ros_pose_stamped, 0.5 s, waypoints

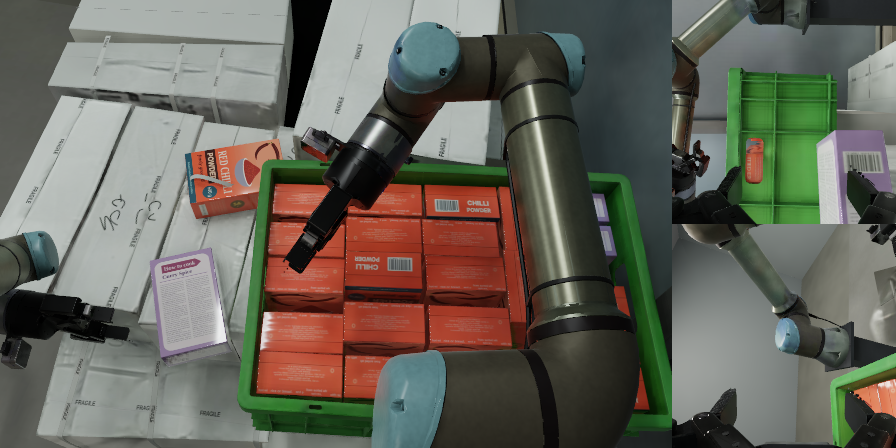R 428 93 355, -88 39 -26, 33 12 -93, 88. L 381 388 102, 9 -100 -1, 0 1 -100, 84. Camera 113 -30 1061, 48 10 -87, 21 -98 0
right_pose: {position: {x: 0.4282, y: 0.0929, z: 0.3553}, orientation: {x: -0.608, y: -0.512, z: 0.264, w: 0.547}}
right_gripper: {position: 0.0876}
left_pose: {position: {x: 0.3806, y: 0.3885, z: 0.1025}, orientation: {x: -0.030, y: 0.709, z: -0.704, w: 0.032}}
left_gripper: {position: 0.0837}

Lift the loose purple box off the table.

right_pose: {position: {x: 0.4344, y: 0.1463, z: 0.3479}, orientation: {x: -0.636, y: -0.392, z: 0.275, w: 0.605}}
left_pose: {position: {x: 0.3832, y: 0.3543, z: 0.0330}, orientation: {x: -0.022, y: 0.707, z: -0.707, w: 0.021}}
left_gripper: {position: 0.0834}
